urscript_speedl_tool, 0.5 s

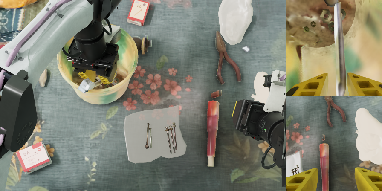R 274 695 233, -3 81 58, 98 13 -12, 45. L -49 747 321, 11 96 -27, 96 -18 -23, 22. Camera 850, 6 93 35, 100 -7 0

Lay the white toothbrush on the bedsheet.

speedl(in_tool([0.000, 0.000, 0.000, 0.00, 0.00, 0.00]), a=5) # right
rq_move(132) # right
speedl(in_tool([0.000, 0.000, 0.002, 0.00, -0.01, -0.01]), a=5) # left
rq_move(207) # left
